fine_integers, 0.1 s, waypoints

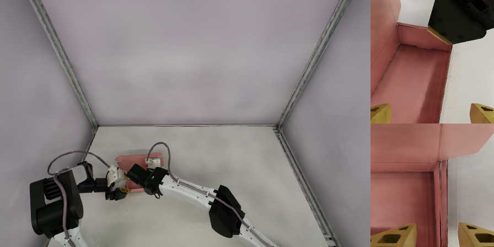R 353 165 65, 59 5 -80, 10 -99 1, 31. L 322 289 76, 27 -82 -50, -95 -32 1, 59. Camera -73 42 861, 70 -2 -71, -1 -100 1
35307,16479,6500,-29623,-1544,-9814,3110,32225,28874,7583,18804,-13397,10671,5943

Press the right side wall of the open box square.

36109,16215,5133,-29703,-1406,-9835,3002,32254,28823,7596,18879,-13365,10720,6034
